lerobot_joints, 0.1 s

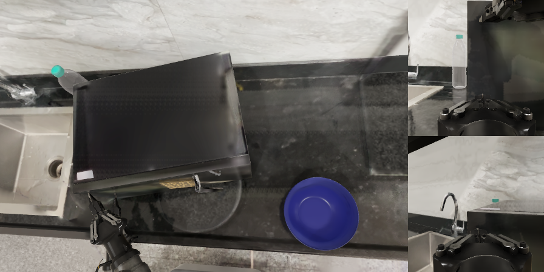R joints -6 73 -44 115 60 -17 51, 509 220 212, 79 62 0, 62 -79 -1, 0. L joints 76 -68 -12 -128 -18 14 -37, 508 220 76, 99 14 -1, 14 -99 1, 0. Camera 476 -193 885, 27 18 -95, 5 -98 -17
{"right_j1.pos": -6.4, "right_j2.pos": 72.7, "right_j3.pos": -43.9, "right_j4.pos": 114.8, "right_j5.pos": 59.6, "right_j6.pos": -17.0, "right_j7.pos": 50.7, "right_grip.pos": 0, "left_j1.pos": 76.0, "left_j2.pos": -67.5, "left_j3.pos": -11.6, "left_j4.pos": -127.8, "left_j5.pos": -17.5, "left_j6.pos": 14.3, "left_j7.pos": -37.1, "left_grip.pos": 0}

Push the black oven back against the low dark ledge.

{"right_j1.pos": -6.4, "right_j2.pos": 72.4, "right_j3.pos": -44.1, "right_j4.pos": 115.0, "right_j5.pos": 59.5, "right_j6.pos": -17.0, "right_j7.pos": 51.6, "right_grip.pos": 0, "left_j1.pos": 75.0, "left_j2.pos": -67.3, "left_j3.pos": -12.1, "left_j4.pos": -127.1, "left_j5.pos": -17.7, "left_j6.pos": 14.2, "left_j7.pos": -37.2, "left_grip.pos": 0}
